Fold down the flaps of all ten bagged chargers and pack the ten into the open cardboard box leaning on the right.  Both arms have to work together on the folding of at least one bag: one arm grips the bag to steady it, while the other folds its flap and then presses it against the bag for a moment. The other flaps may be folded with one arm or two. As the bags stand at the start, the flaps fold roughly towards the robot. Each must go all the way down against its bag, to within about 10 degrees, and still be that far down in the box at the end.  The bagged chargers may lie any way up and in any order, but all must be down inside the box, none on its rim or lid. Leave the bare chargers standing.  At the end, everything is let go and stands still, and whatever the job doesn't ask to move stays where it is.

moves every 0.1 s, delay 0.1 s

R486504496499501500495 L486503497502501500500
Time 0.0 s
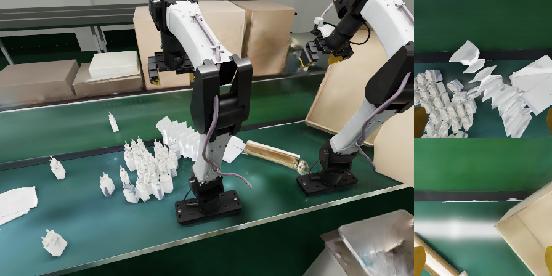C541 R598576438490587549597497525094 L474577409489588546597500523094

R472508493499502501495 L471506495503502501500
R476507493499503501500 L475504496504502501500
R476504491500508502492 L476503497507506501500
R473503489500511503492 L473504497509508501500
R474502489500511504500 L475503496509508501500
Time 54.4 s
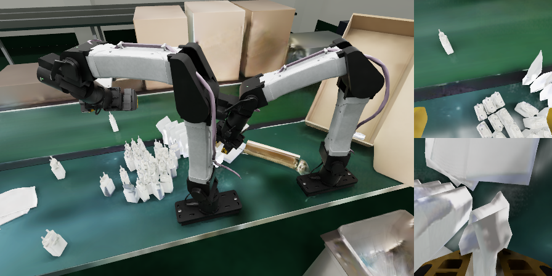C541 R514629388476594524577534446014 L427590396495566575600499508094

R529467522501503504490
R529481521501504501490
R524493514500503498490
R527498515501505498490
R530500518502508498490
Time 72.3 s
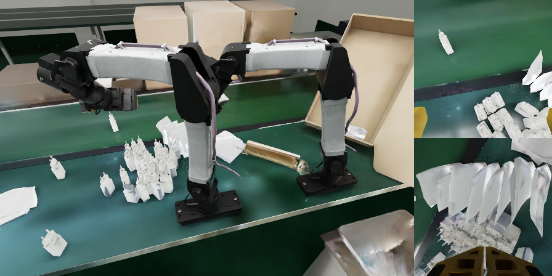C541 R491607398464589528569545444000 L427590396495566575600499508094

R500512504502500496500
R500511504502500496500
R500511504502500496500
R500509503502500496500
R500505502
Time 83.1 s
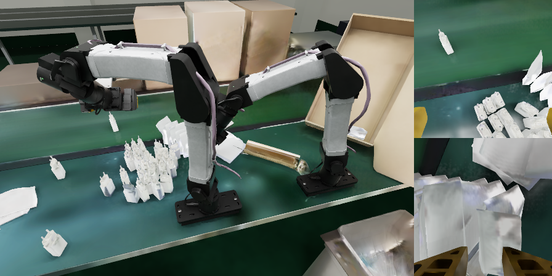C541 R498631396466589529572545447026 L427590396495566575600499508094

R500511499498500497500
R500513499498500497500
R501515500498500496500
R502517499496500493492
R503518499495500491492
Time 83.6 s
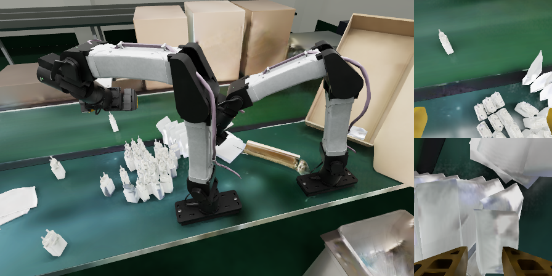C541 R498632395466590528573544447024 L427590396495566575600499508094

R501515500496500493495
R497510501497500496500
R498510501497500497500
R497511502498501497500
R497511501498500497500
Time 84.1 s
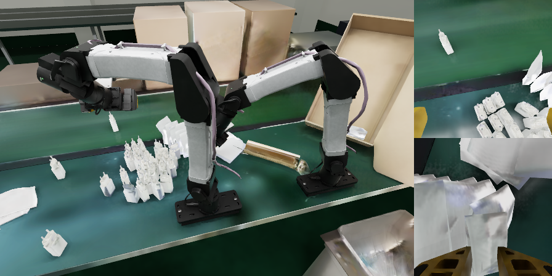C541 R499633394470592526574540446018 L427590396495566575600499508094

R498511501498500496500
R500511501498500496500
R501510500498500497500
R503510499498500497500
R503510498498500497500
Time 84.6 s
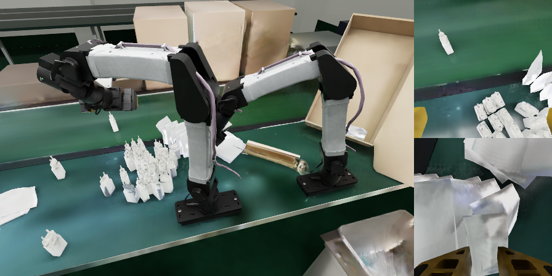C541 R497633395470592526574540446018 L427590396495566575600499508094

R503510498498500497500
R502504499500500499500
R501497500501500500500
R501494501501500501500
R500491502502500502500
R500491502502500503500
R499490502502500503500
R501491502503500503500
R500491502503500504500
R500492503503500504509
R501494504503500503509
R502495504503500503505
R502498504503500503500
R503500503503500502500
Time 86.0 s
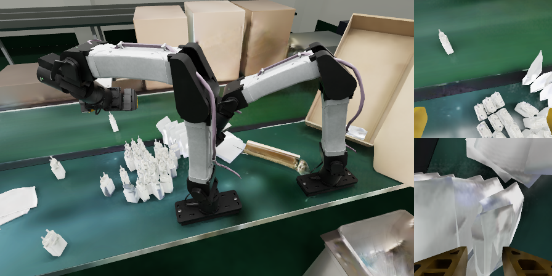C541 R496634395468591526573541446026 L427590396495566575600499508094

R503500503503500502500
R502500503502500501500
R503501503502500499500
R504501502500500498495
R505502501499500496495
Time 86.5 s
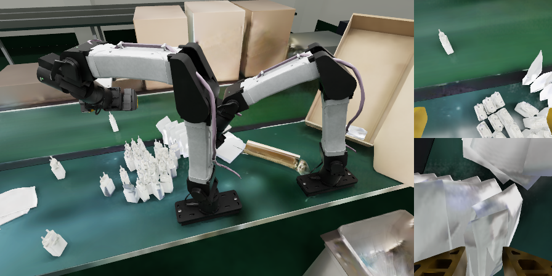C541 R497636395468591526573541446025 L427590396495566575600499508094

R504501500499500496493
R500497500499500497500
R496491501
R493490503
R494491504501501503500
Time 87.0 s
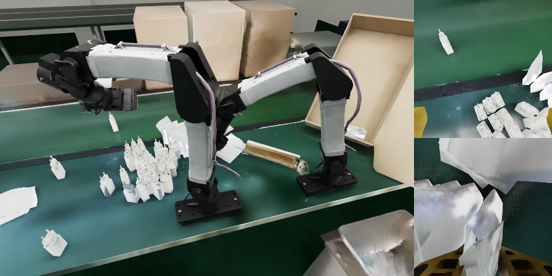C541 R500639393475594522577533445018 L427590396495566575600499508094

R495491504502501503500
R495492504502501503500
R495492504502501503500
R496493504
R497494503
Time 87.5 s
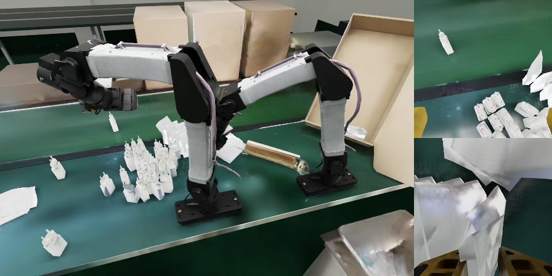C541 R499638393474594522577534445018 L427590396495566575600499508094

R498495503
R499496503
R499496503
R500497502
R500497501
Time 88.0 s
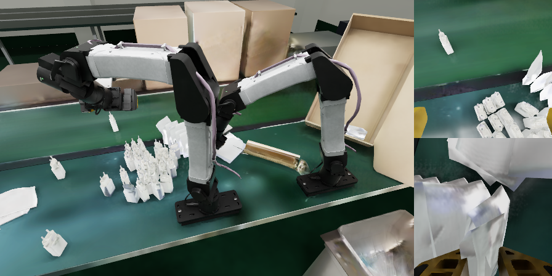C541 R498637394473594523576535445018 L427590396495566575600499508094

R500497501
R500497500
R500497500
R500497500
R500497500
R500498500
R500498500
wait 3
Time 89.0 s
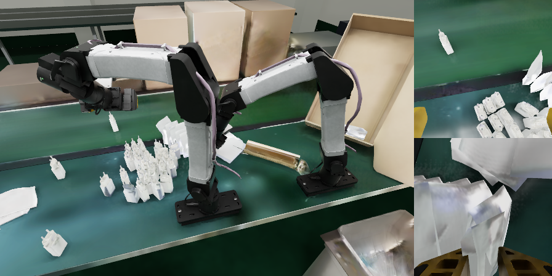C541 R498637394473593524576536445018 L427590396495566575600499508094

hold
R501500500500500499482
R501500500500500499482
R500500500500500500487
R500500500500500500488
R500500500500500500488
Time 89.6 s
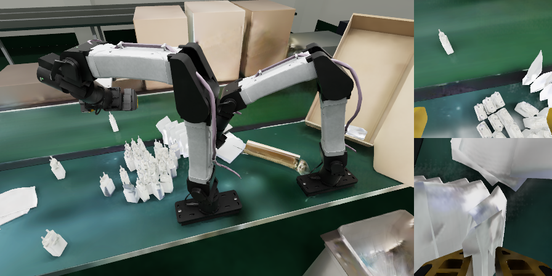C541 R498637394473593524576536445013 L427590396495566575600499508094

R507486500
R515472499
R526456506
R532447512500500503490
R535458518501502503490
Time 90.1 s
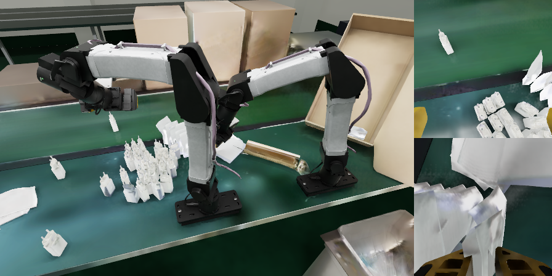C541 R506627395475594524575535444013 L427590396495566575600499508094

R532473517501502502490
R533487516501502499490
R529502509500501496490
R531507511500504495490
R535508513501506495490
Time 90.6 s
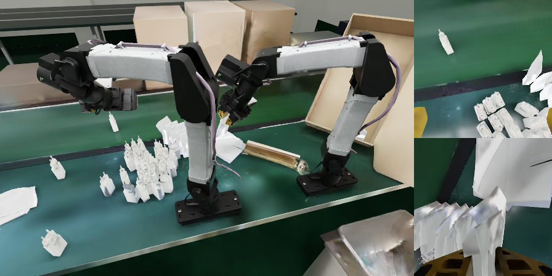C541 R517613404471591529568541439013 L427590396495566575600499508094

R541507519502510496490
R531507513502507496490
R532509514503509496490
R536512515503511496490
R543511520503514496490
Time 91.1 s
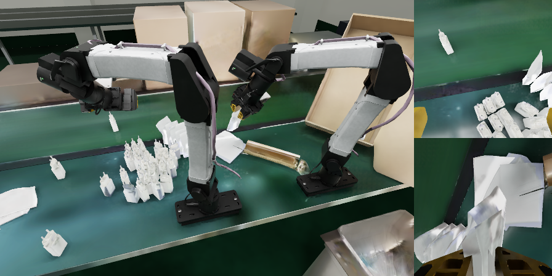C541 R529611411475590536561543433013 L427590396495566575600499508094

R531509514503510497490
R531510513503510497490
R535512513502511496490
R542511518503514496490
R531510512502510497490
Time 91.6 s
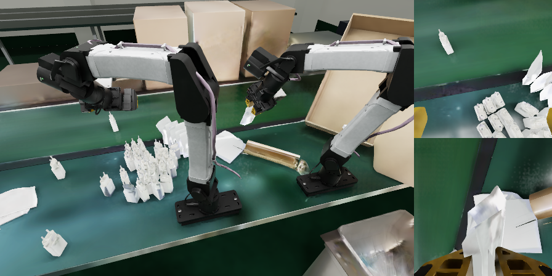C541 R543610418481588544548547426013 L427590396495566575600499508094

R532511510502510497490
R536513510502512497490
R543512513502514497490
R532511509502510497490
R532511507502510497490
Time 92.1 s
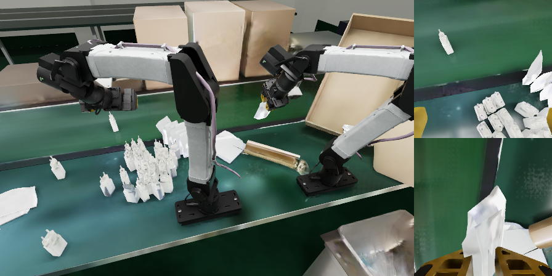C541 R557609424488585551534552422013 L427590396495566575600499508094

R536512507501511496490
R544512508502514496490
R532512505501510496490
R532512503500509496490
R536513503500510497490
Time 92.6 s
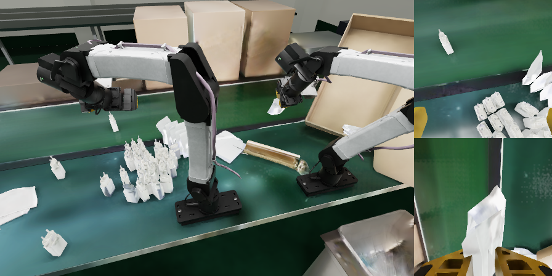C541 R570608428497582557520557420013 L427590396495566575600499508094

R544512504501512497490
R531512502500508496490
R530513501500507496490
R534514500500508496490
R542514499500511496490
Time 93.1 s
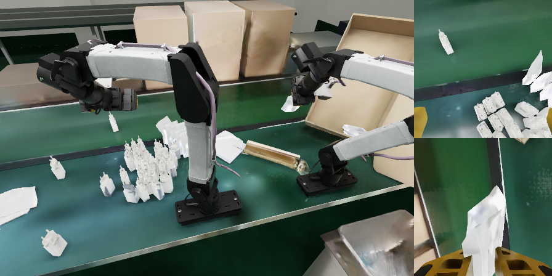C541 R585607430506579561505561421013 L427590396495566575600499508094

R528513499499506497490
R528514499498506497490
R532515498498507498490
R538514497498509498490
R524515497497504499490
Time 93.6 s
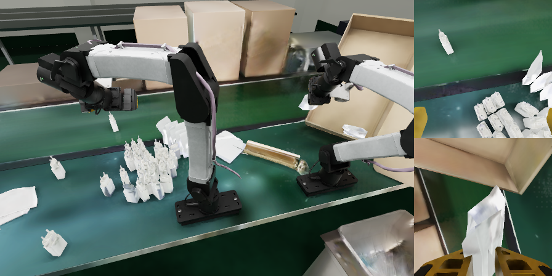C541 R602606430519575564490566426013 L427590396495566575600499508094

R523516497497504499490
R527517497498505500490
R531516496498506500490
R532516496498506501490
R532518496498506501490
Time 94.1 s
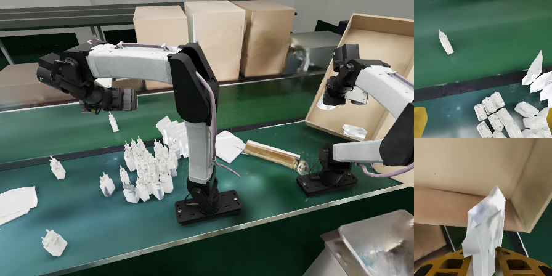C541 R617605429531571563477570432013 L427590396495566575600499508094

R522519497497503501490
R521520497497503502490
R525520498498504503490
R528521497498505503490
R526525498497503503490
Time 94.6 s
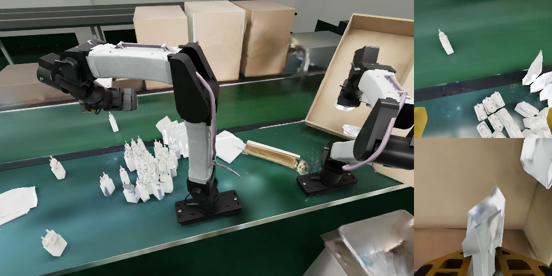C541 R632605427542567561467574441013 L427590396495566575600499508094

R522527499497501503490
R519529499496499504490
R515530499496497504490
R513531501496496504490
R509531501496495504490
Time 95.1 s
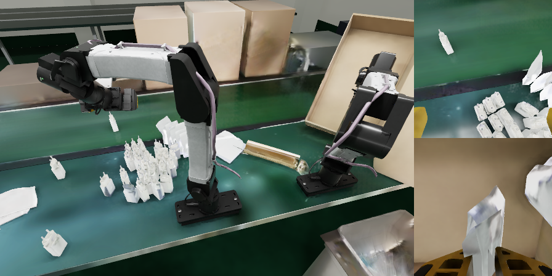C541 R645608425549566558461575447013 L427590396495566575600499508094

R507533501496495505490
R505533501496495505490
R503534502496495505490
R498529502496494504490
R496530502496494505490
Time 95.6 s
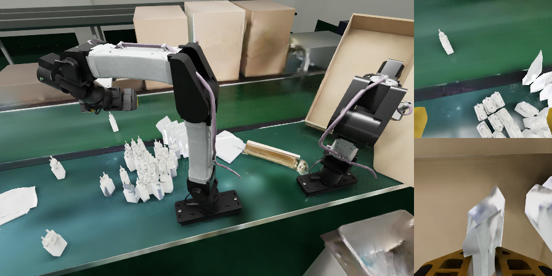C541 R652614425550566557460575448013 L427590396495566575600499508094

R496529502496495504490
R497530502496495504490
R495527501496495505490
R494526501496495504490
R493526502497495504490
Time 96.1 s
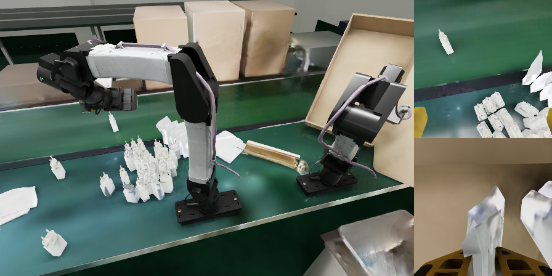C541 R653617425549566557460575447013 L427590396495566575600499508094

R493529501496495504490
R493530501496495505490
R493527500496496505490
R493523500497496505490
R492520501497496504490
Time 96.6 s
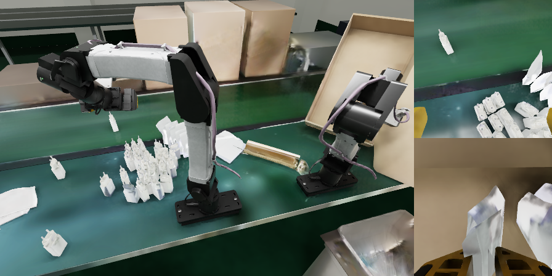C541 R653620425549566557460575447013 L427590396495566575600499508094

R492520501497496504490
R492520501497496504490
R492520501497496504490
R493516501497496504490
R495508501498497502490
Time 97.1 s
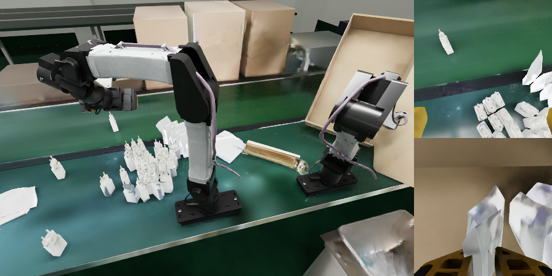C541 R653624425546569556459573445013 L427590396495566575600499508094

R497503501
hold
hold
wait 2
R500500499500500500514
R500500499500500500510
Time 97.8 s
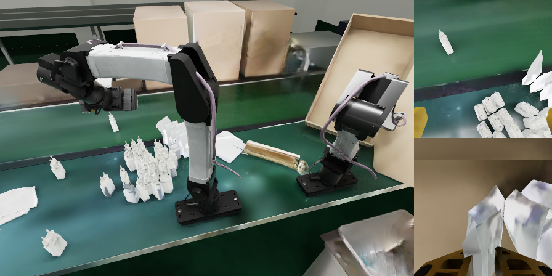C541 R652625425545570556459572444014 L427590396495566575600499508094

R491488494500500500507
R482476489
R472460492502500498500
R467448501506501496500
R468449507506502495500
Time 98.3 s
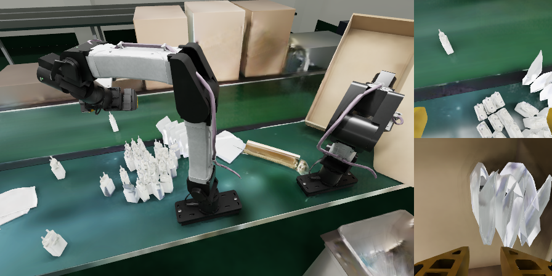C541 R642622421538574555459567438023 L427590396495566575600499508094

R471458507505504495500
R480467505504505496500
R481470505503504496500
R477470506503502497500
R479471507503501497500
